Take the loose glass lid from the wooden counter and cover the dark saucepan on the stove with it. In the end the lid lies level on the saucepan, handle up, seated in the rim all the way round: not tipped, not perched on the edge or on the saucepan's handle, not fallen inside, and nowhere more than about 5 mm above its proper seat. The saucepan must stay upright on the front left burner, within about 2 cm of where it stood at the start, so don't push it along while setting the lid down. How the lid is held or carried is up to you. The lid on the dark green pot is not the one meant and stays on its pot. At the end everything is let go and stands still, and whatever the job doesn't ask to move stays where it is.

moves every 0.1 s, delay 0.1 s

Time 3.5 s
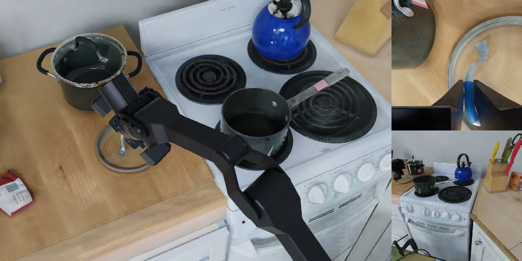C551 R460712431471575560568560457007

hold
hold
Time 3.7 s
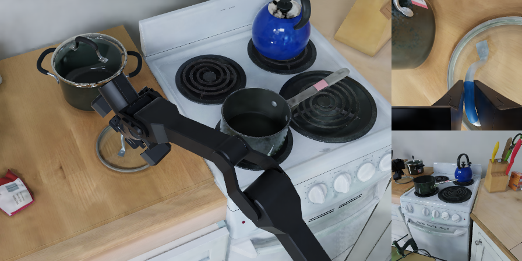C551 R460712431471575560567560457007

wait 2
R501493499
R503486498
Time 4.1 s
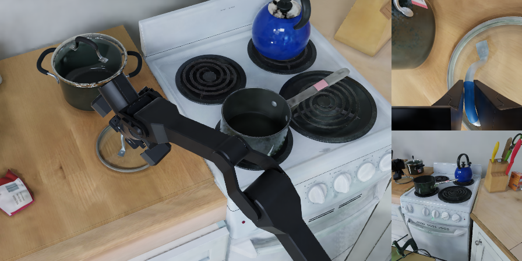C551 R460712431472575559568560457007

R508472497500502500493
R513460496500504501493
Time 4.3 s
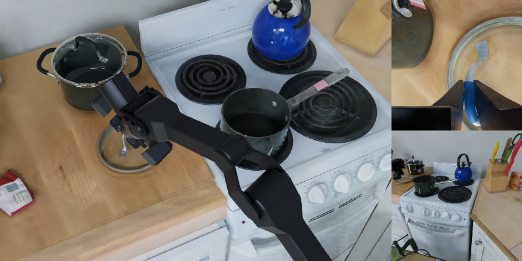C551 R461708430473576559568558456007

R523452497501508501493
R532452498501510501493
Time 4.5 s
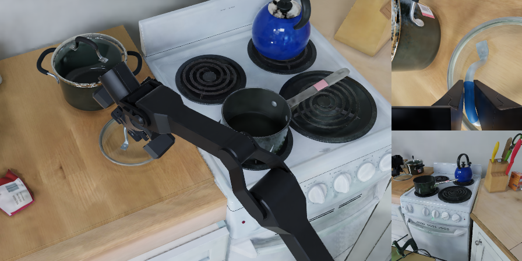C551 R465699429475576560566559454007

R543460501501510500493
R548466502501510501493
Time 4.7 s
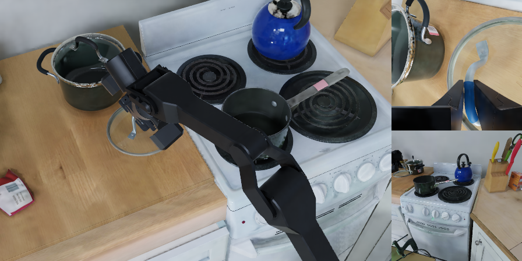C551 R472690429480575562563559449007

R553477504500511501493
R555484504500510500493
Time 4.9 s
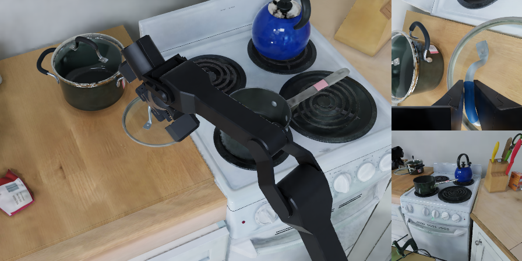C551 R483685431484575564559559445007

R557490505500510500493
R557493506501510501493
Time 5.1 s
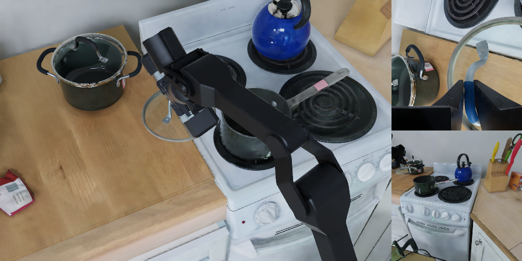C551 R494683432489576565555559441007

R558496506501510501493
R558499506501510500493
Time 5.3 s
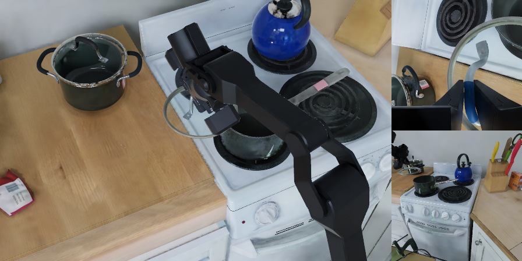C551 R506682433493575566550559437007

R552501505500509500493
R546502505500508501493
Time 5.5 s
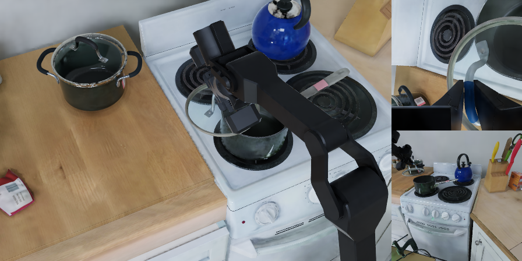C551 R518683434499575566546559434007

R534501503501506501493
R524501502501504500493
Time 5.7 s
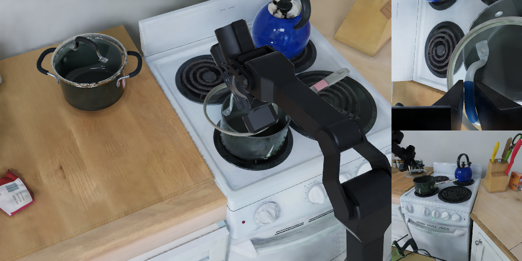C551 R525683435501575566542559431007

R511500501
R503499501
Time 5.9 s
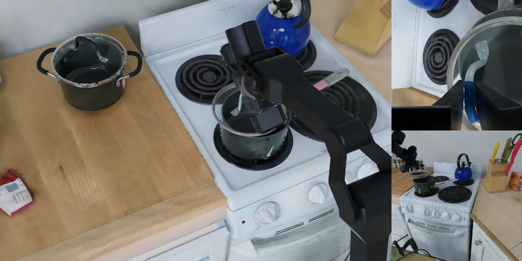C551 R528684435502575566542559431007

R500497500
R500497500
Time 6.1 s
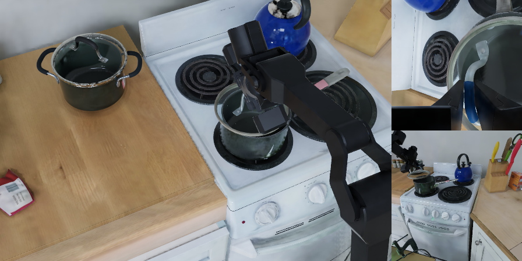C551 R528684435502575566542559431007

R500498501
R500497501
R500498500
hold
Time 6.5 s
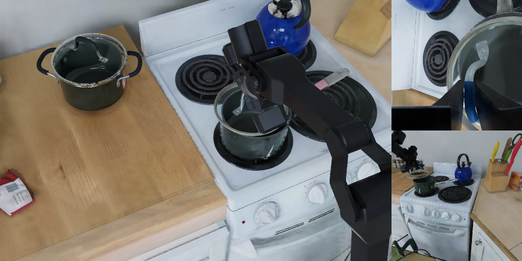C551 R528683435502575566541560431007

hold
hold
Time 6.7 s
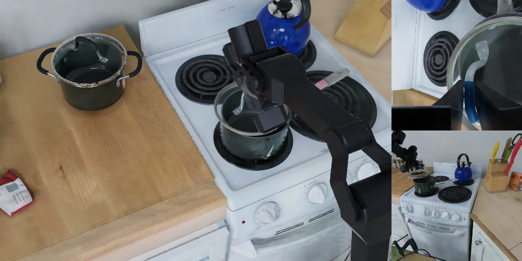C551 R528683435502575566541560431007

hold
R504504505501500501493
R508508511503500501493
R510511514505500501493
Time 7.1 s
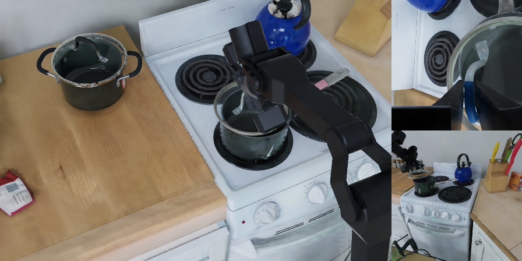C551 R529684437501573568541562433007

R509514513505500501493
R506511509504500501493
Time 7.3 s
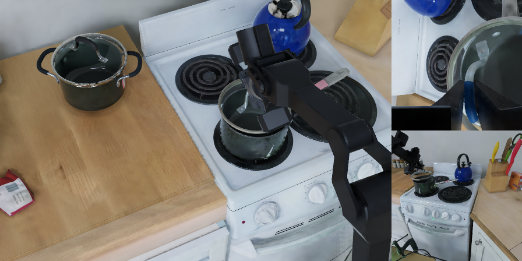C551 R531687440501571571540564435007

R504509504503500501493
R501507501
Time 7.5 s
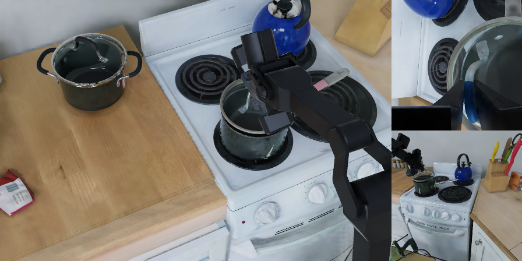C551 R532689441501569572540566436007

R501507501
R501504499
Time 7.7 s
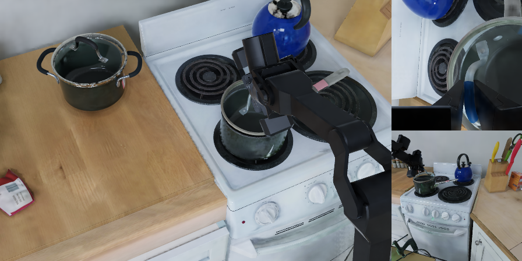C551 R532690441500569573539567437007

R501503496
R500502495
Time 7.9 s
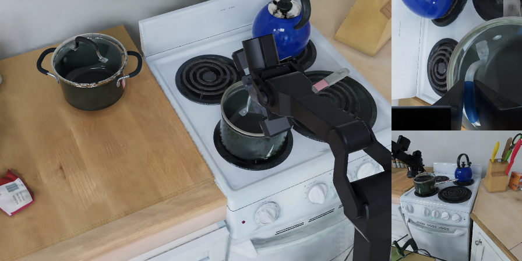C551 R533691440500569572539566436007

R501501496499500500493
R501502499497500499493
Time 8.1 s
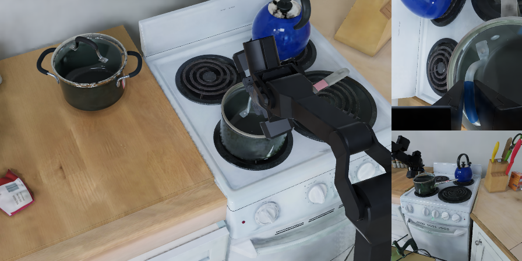C551 R533690440500569572539567437007

R500504501495500499493
R499505504494500498493
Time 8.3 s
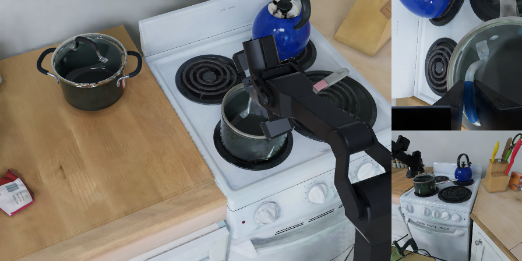C551 R533691440501571570540564435007

R498506505494500498493
R499504503497500499493
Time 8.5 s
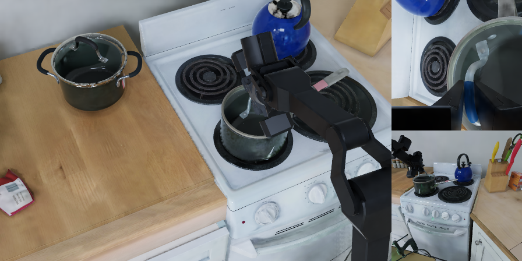C551 R532692440502574567541560432007

hold
hold
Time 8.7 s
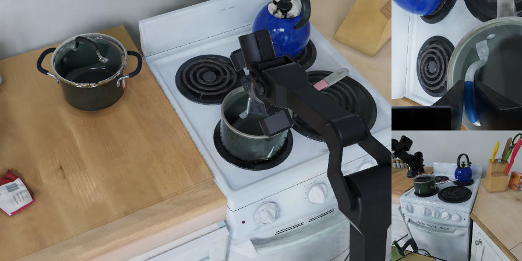C551 R532692441502575567541560431007

hold
R500501500499500500519
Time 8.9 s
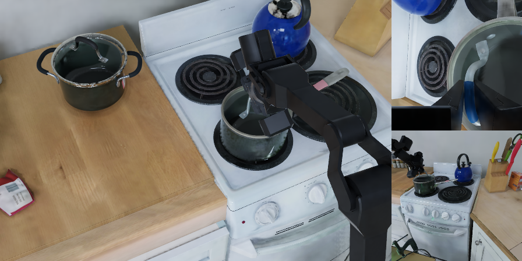C551 R532692441502575567541560431007

R500501500499500500519
R500500500500500500518
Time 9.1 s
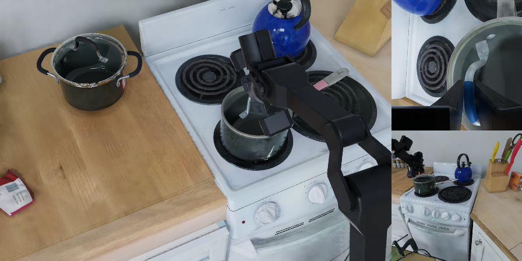C551 R532692441502575567541560431028

hold
hold
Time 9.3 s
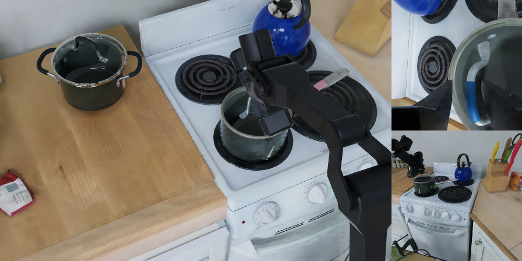C551 R532692441502575567541560432027

hold
R500492492500500500519
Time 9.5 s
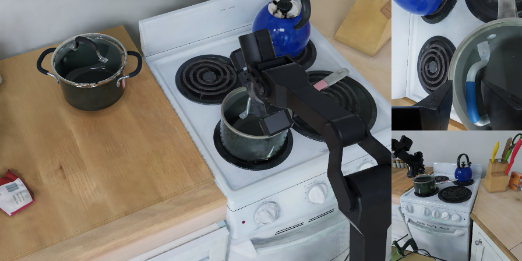C551 R532692441502575567541560431027

R501484485500500500519
R501473475500500500530
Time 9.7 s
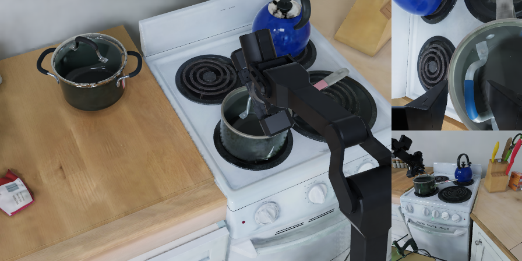C551 R532689438502575567541560432049

R501467468500500500517
R501469470500500500530
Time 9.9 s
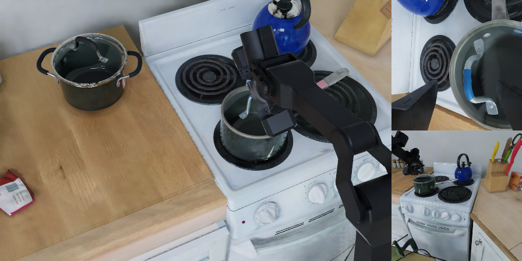C551 R533682432502575567541560432069

R501474475500500500517
R501487486500500500511
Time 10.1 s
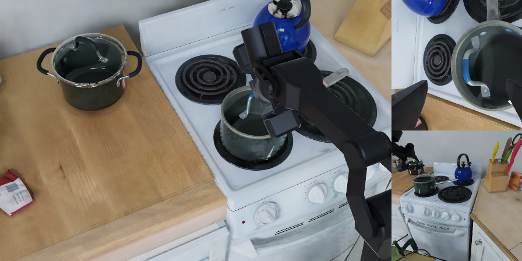C551 R532677427502575567542560432089

R501495495
hold
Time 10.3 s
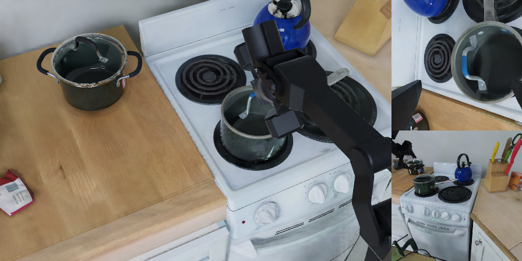C551 R533675426501574567541560432086

hold
hold
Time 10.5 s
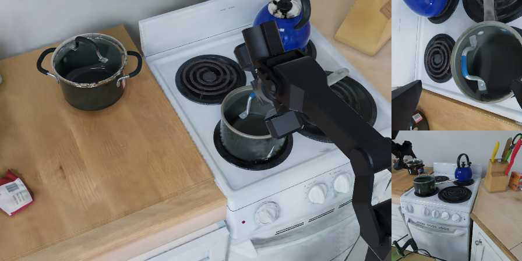C551 R533676426501574567541560432086

hold
hold
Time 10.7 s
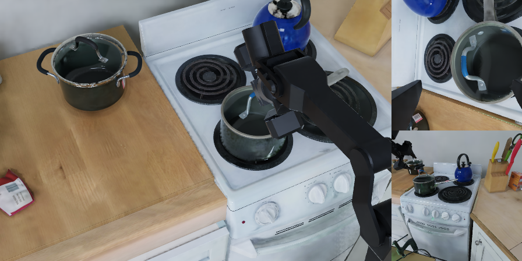C551 R533676426502574567541560432086

hold
hold
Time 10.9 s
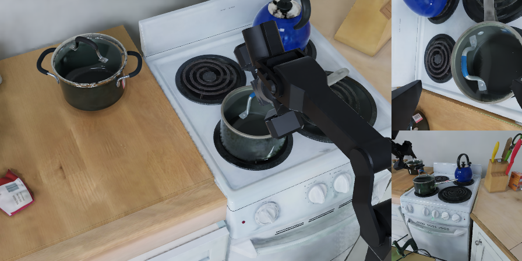C551 R533676426502574567541560432086

hold
hold
